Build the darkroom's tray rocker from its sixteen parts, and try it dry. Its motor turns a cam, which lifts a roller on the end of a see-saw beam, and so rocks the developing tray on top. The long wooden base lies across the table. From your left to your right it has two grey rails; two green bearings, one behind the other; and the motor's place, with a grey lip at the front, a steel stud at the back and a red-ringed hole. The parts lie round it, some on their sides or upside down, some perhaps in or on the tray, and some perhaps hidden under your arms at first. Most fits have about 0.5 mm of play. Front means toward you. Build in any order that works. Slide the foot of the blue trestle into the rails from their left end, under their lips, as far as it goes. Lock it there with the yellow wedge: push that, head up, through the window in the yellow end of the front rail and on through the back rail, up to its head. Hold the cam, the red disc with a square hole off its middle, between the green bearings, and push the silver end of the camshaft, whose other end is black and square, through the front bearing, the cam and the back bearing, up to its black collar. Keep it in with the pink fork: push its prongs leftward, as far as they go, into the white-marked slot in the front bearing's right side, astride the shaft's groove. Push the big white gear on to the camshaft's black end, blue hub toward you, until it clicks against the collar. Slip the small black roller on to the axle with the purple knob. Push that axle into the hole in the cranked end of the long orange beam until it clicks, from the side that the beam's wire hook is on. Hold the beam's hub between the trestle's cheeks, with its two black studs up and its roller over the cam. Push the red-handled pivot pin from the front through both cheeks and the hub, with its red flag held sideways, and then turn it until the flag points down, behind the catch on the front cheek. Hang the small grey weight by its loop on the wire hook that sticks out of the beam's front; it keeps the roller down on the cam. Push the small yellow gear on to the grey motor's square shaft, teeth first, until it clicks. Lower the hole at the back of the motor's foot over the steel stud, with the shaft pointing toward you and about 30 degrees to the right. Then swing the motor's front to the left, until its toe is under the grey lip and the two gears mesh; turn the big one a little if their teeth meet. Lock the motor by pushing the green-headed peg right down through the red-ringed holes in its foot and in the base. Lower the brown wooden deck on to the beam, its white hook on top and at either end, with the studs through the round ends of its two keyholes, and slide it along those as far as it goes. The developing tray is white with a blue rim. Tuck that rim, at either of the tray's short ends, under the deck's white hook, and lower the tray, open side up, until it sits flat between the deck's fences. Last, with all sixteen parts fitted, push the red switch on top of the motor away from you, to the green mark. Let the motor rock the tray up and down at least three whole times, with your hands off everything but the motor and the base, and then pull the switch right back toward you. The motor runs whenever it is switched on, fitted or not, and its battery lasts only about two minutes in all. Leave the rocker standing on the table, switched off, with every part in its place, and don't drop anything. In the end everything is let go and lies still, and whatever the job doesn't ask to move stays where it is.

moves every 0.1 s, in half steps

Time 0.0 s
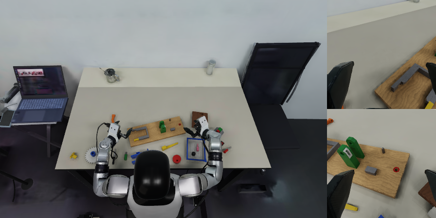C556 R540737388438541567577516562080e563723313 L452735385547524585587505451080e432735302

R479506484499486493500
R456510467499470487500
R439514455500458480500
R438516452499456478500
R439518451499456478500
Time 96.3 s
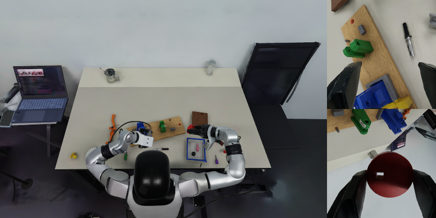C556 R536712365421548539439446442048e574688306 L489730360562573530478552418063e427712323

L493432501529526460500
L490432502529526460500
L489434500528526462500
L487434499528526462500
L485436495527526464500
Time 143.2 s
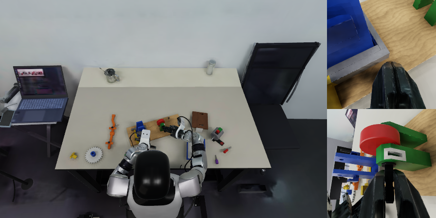C556 R504751389421537549549586514009e548726325 L483763379518562576598498478000e448740311

R503496503 L494524484491502505500
R503496503 L494524484490502507500
R503496503 L494524484490502507500
R503496503 L494524484490502507500
R503496503 L496524485490502507500
R503496503 L496524485490502507500
R501496503 L494524484491502505500
R501498503 L494524484491502505500
R501498503 L496524485491502505500
L493524486490502507500
L494524484490502507500
L494524484490502507500
L494524484490502507500
R499498502505500485492 L496524485490502507500
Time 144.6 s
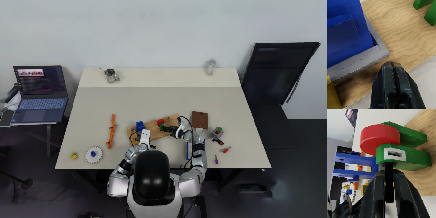C556 R504751389421538549549586514009e548726325 L483763379518562576598498478000e448740311

R498500504510500469492 L496524485490502507500
R498500504514500458492 L494524484490502507500
R497500501514500458492 L494524484491502505500
R497500501515500456492 L494524484491502505500
R496498500515500456492 L494524484491502505500
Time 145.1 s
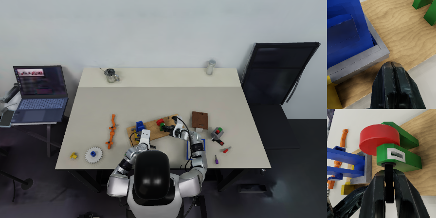C556 R504752389434554552572566522009e548726325 L483763379518562576598498478000e448739311

R496498500515500456492 L494524484490500507500
R496500500518500455492 L494524484490500507500
R496500500516500459492 L494524484490502507500
R496500500515500461492 L496524485490502507500
R496500500509500475518 L496524485491502505500
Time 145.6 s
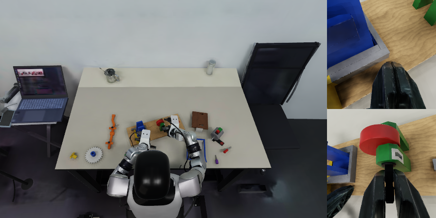C556 R505751389451564559587541527010e547726325 L483763379518562576598498478000e448740311

R496498500504500486518 L494524484490502507500
R493502497501498494513 L494524484491502505500
R496516489496498494500 L494524484491502505500
R496518489495498496500 L494524484491502505500
R496518489495498496500 L494524484490502507500
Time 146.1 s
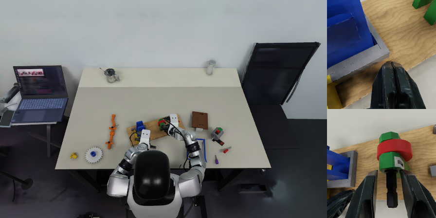C556 R504749391453563562588538528024e547726326 L483763379518562577598498478000e448740311

R496518489495498496500 L494524484490502507500
R505504478495498496500 L494524484490502507500
R513490466495498496500 L494524484490502507500
R517484453493496497500 L494524484490502507500
R517490442491492496500 L494524484490502507500
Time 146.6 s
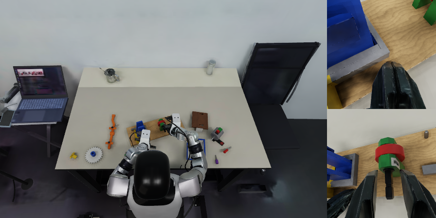C556 R508743389455562564589537527025e548726325 L483763379518562577598498478000e448740311

R510502454491492496500 L494524484490502507500
R499514469491492496500 L494524484490502507500
R495526478491494496500 L494524484490502507500
R496528480491494496500 L494524484490502507500
R496528480491494496500 L496524485490502507500
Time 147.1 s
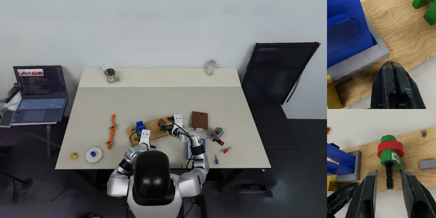C556 R509741386454561564589537528025e550726324 L483763379518562576598498478000e448740311

R496528480491494496500 L494524484490502507500
R496522485491496496500 L494524484490502507500
R496516489495498498500 L494524484491502505500
R499510493 L494524484491502505500
R499504497 L496524485491502505500
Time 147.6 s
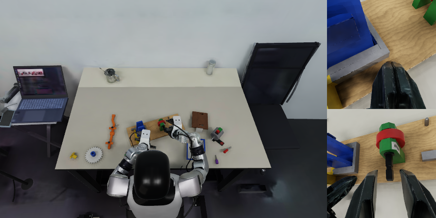C556 R509744384454565561589537528025e550726323 L483763379518562576598498478000e448740311

L494524484490502507500
L494524484490502507500
L494524484490502507500
R507500494503484493505 L494524484490502507500
R513502491508470488505 L494524484490502507500
R523504488510462483500 L494524484490502507500
R521506488510460483500 L494524484490502507500
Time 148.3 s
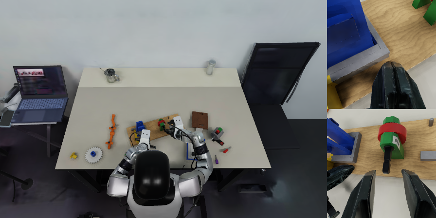C556 R511744382448566554584530544029e555723323 L483763379518562576598498478000e448740311

R523504488511458481500 L494524484490502507500
R523504488511458481500 L494524484490502507500
R522504490512460483500 L494524484490502507500
R522504490512460483500 L494524484490502507500
R522502490512460483500 L494524484490502507500
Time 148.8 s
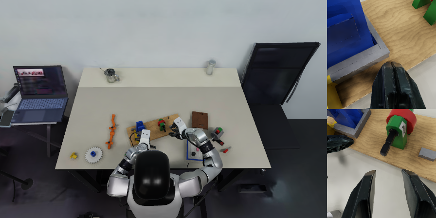C556 R515745378440569541568517571029e562714322 L483763379518562576598498478000e448740311

R526502492513460482500 L494524484490502507500
R528502491513460482500 L494524484490502507500
R529502493515460482500 L494524484490502507500
R529502493515460482500 L494524484490502507500
R529502493515458482500 L494524484490502507500
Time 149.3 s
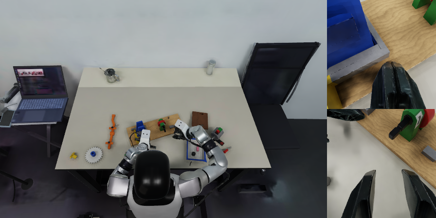C556 R519746375438574527543504590029e565708322 L483763379518562576598498478000e448740311

R530502492515460482500 L494524484490502507500
R532500492515460482500 L494524484490502507500
R532500492513460482500 L494524484490502507500
R533500495515460482500 L494524484490502507500
R534502493515460481500 L494524484491502505500
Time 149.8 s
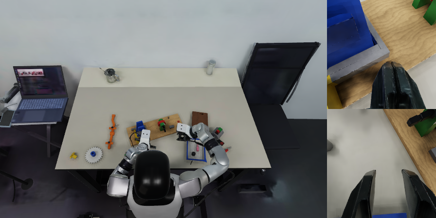C556 R524747371440579513512493599029e566705322 L483763379518562576598498478000e448740311

R536500492515460481500 L494524484491502505500
R534498493514460480500 L494524484490502507500
R536500494513460482500 L494524484490502507500
R536502492513460482500 L494524484490502507500
R535502491515460482500 L494524484490502507500
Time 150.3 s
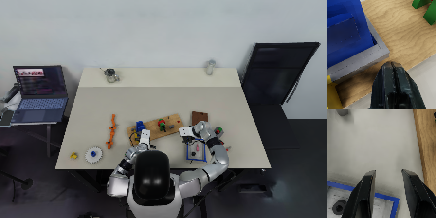C556 R530748368448586502479485597029e566704323 L483763379518562576598498478000e448740311

R533500491515458482500 L494524484490502507500
R533500491513458482500 L494524484490502507500
R535502491513460482500 L494524484490502507500
R535502491513460482500 L494524484490502507500
R535502491512460483500 L494524484490502507500
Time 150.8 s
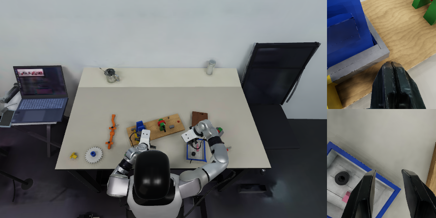C556 R536749365460592495448482583029e565703324 L483763379518562576598498478000e448740311

R535502491512458483500 L494524484490502507500
R535502491512458483500e498478510 L494524484490502507500
R535502491513460482500e499474508 L494524484490502507500
R536504488510460483500 L494524484490502507500
R535508485510460483500 L494524484490502507500
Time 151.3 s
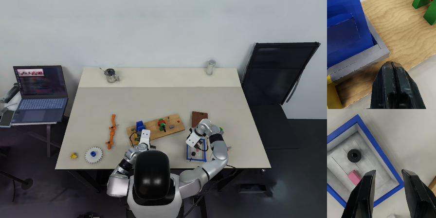C556 R542750362474596491421484560029e564700326 L483763379518562576598498478000e448739311

R535504490512460483500 L494524484490502507500
R535502491513460482500 L494524484490502507500
R536500492513460482500 L494524484490502507500
R536500494513460482500e503480499 L494524484490502507500
R536500494512460483500e503482497 L494524484490502507500
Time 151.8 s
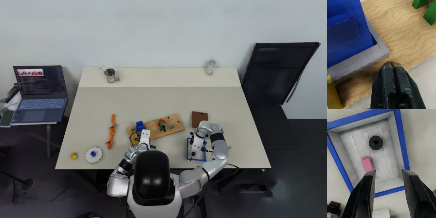C556 R548750360489599494405491531029e564699326 L483763379518562576598498478000e448739311

R538504489510460483500 L494524484490502507500
R529514489507470485500 L494524484490502507500
R523514497507480490500 L494524484490502507500
R515514500505488494500 L494524484490502507500
R513514501506490496500 L494524484490502507500
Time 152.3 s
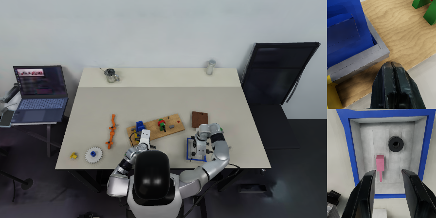C556 R552754358498600497401498511029e565699325 L483763379518562576598498478000e448739311

R513512501504492495500 L494524484490502507500
R510512502504492495500 L494524484490502507500
R510510502503494497500 L494524484490502507500
R508508501 L494524484490502507500
R505502502 L494524484490502507500
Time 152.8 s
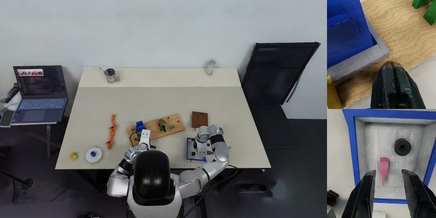C556 R554756358500600499400500505029e565701324 L483763379518562576598498478000e448739311

R505500502 L494524484490502507500
R505498502 L494524484490502507500
R505498502 L494524484490502507500
R504498502 L494524484490502507500
R504498502 L494524484490502507500
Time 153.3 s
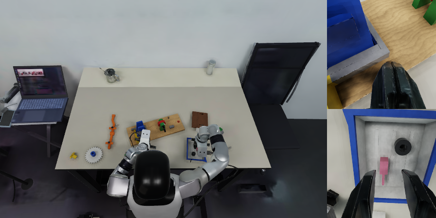C556 R554756358500600499400500505029e565701324 L483763379518562576598498478000e448739311

L494524484490502507500
L494524484490502507500
L494524484490502507500
L494524484491502505500
L494524484490502507500
L494524484490502507500
R504516506503502499500 L494524484490502507500
R506528511502504501500 L494524484490502507500
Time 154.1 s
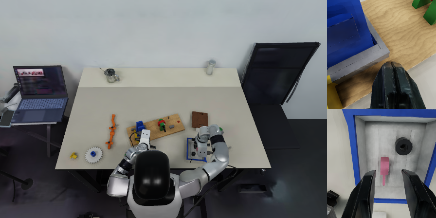C556 R554758358499600499400500506029e565701324 L483763379519562576598498478000e448739311

R509530515503504499500 L494524484490502507500
R506526511502504501500 L494524484490500507500
R506524507 L494524484490500507500
R502522505 L494524484490502507500
R502518505e498496504 L494524484491502505500
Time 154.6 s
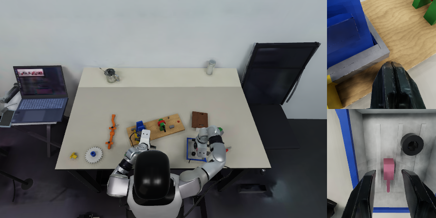C556 R555763360499600500400499509029e563705326 L483763379518562576598498478000e448740311

R502518501e499494502 L494524484491502505500
R504518500 L494524484491502505500
R501520498 L494524484490502507500
R500514500 L494524484490502507500
R498508499 L494524484490502507500
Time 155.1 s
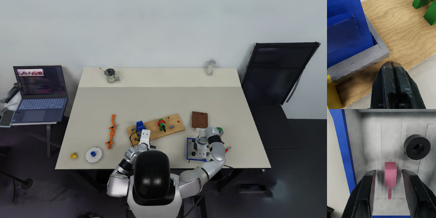C556 R555766361499600501400499509029e563705326 L483763379518562577598498478000e448740311

L494524484490502507500
R498502499501500498471 L494524484490502507500
R498502499501500498471 L494524484490502507500
R496502498500500500483 L494524484490502507500
R496502498499498502489 L494524484490502507500
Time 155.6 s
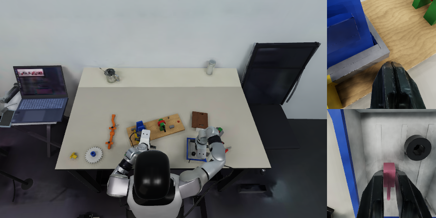C556 R555766360499600501400499509011e563705326 L483763379518562577598498478000e448740311

R498502499500500500489 L494524484490502507500
R500500500500500500489 L494524484490502507500
L494524484490502507500
L494524484490502507500
L494524484490502507500
L494524484490502507500
L494524484490502507500
L494524484490502507500
L494524484490502507500
L494524484490502507500
L494524484490502507500
L494524484490502507500
L494524484490502507500
L494524484490502507500
L494524484490502507500
R500474500 L494524484490502507500
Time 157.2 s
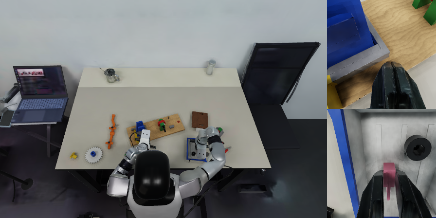C556 R555766360499600501400499510011e563705326 L483763379518562576598498478000e448740311

R500448500 L494524484490502507500
R500454500 L494524484490502507500
R496478500 L494524484490502507500
R496496500 L494524484490502507500
L494524484490502507500
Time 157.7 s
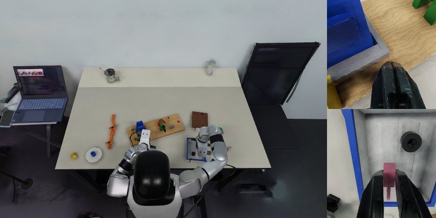C556 R555760360499600500400499510011e564702326 L483763379518562576598498478000e448740311

R499496502 L494524484490502507500
R499496502 L494524484490502507500
R499496502 L494524484490502507500
L494524484490502507500
L494524484490502507500
L494524484490502507500
L494524484490502507500
L494524484490502507500
L494524484490502507500
R494498504501500503490e500500500 L494524484490502507500
R478496505503502512490e502500496 L494524484490502507500
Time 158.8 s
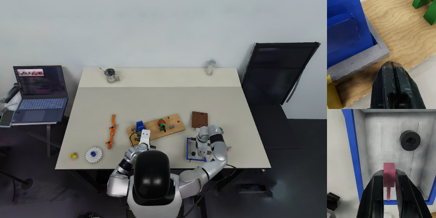C556 R555760360499600501400499509011e564702326 L483763379518562576598498478000e448740311

R456488511508504526490e506502492 L494524484490502507500
R429476516514508542490e511502485 L494524484490502507500
R410462519517512554490e515502481 L494524484490502507500
R393442522520512564490e516502479 L494524484491502505500
R385422521518514572490e515502476 L494524484490502507500
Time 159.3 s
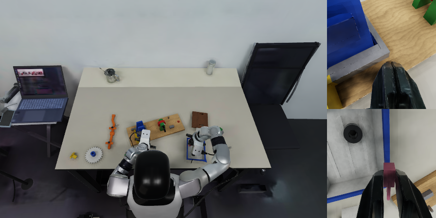C556 R542754363471595511406470514011e566702323 L483763379518562576598498478000e448740311

R386398519517514578490e516500474 L494524484490502507500
R392380515516516582490e517498472 L494524484490502507500
R401364510514516581490e518496471 L494524484490502507500
R413356503512514580490e516494470 L494524484490502507500
R427354496507512578490e515494472 L494524484490502507500
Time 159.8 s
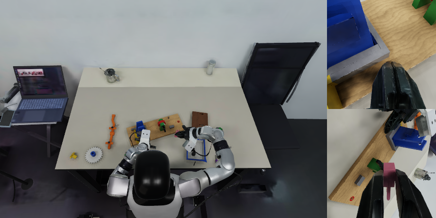C556 R519727365424560526443420517011e570701316 L483763379518562576598498478000e448740311

R443360490503510571490e512494474 L494524484490502507500
R456370487499508565490e511492476 L494524484490502507500
R467386485497508556490e509492480 L494524484490502507500
R477406487496506547490e507494484 L494524484490502507500
R484428491497504536490e506496487 L494524484490502507500
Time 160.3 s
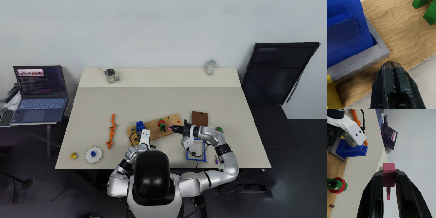C556 R511705363409528531478405520011e572699312 L483763379518562576598498478000e448740311

R492452494496502523490e503498493 L494524484490502507500
R497474497497502512490e502500496 L494524484490502507500
R502490501499502506490 L494524484490502507500
R504498502 L494524484490502507500
L494524484490502507500
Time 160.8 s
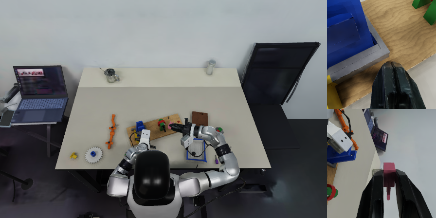C556 R510699362407519531487403521011e573699311 L483763379518562576598498478000e448740311

L494524484490502507500
L494524484490502507500
L494524484490502507500
L494524484490502507500
L494524484490502507500
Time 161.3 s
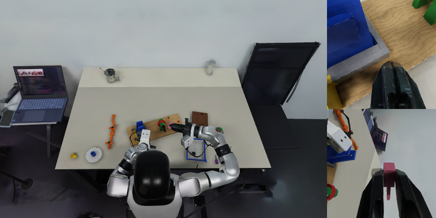C556 R510699362407519531488403521011e573700310 L483763379518562576598498478000e448740311

L494524484490502507500
L494524484491502505500
L494524484490502507500
L494524484490502507500
L494524484490502507500
R497506501487502509490 L494524484490502507500
R497510503475506522490 L494524484490502507500
R496512505464508530490 L494524484490502507500
R494512504464508532490 L494524484490502507500
R492512503464508532490 L494524484490502507500
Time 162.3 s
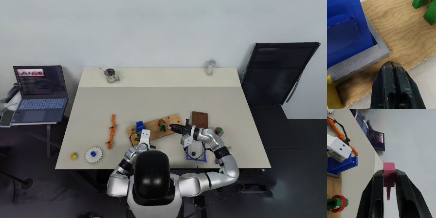C556 R510701363406511533502407537011e573702309 L483763379518562576598498478000e448739311

R492514503464508530490 L494524484490502507500
R493514501464506530490 L494524484491502505500
R495512502464506532490 L494524484491502505500
R495512502464508532490 L496524485490502507500
R494512504464508532490 L494524484490500507500
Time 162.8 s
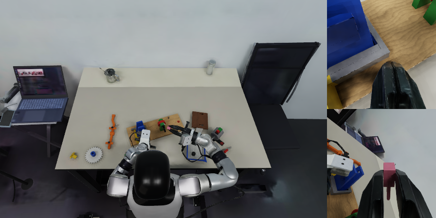C556 R509705364408498539528425560011e573706307 L483763379519562576598498478000e448739311

R492514503464506530490 L494524484490500507500
R492514503464506530490 L494524484490502507500
R493516501464506530490 L494524484490502507500
R493516501464506532490 L494524484490502507500
R493514501464506532490 L494524484491502505500
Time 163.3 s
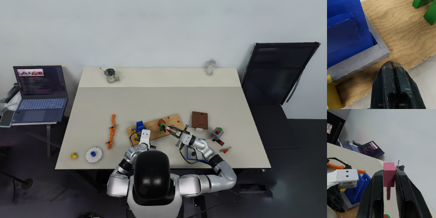C556 R508708365412488546545448573011e572710306 L483763379518562576598498478000e448740311

R493514501464506530490 L494524484491502505500
R491516500464506530490 L496524485491502505500
R491516500464506532490 L494524484490502507500
R491516500464506532490 L494524484490502507500
R492516499463506529490 L494524484490502507500
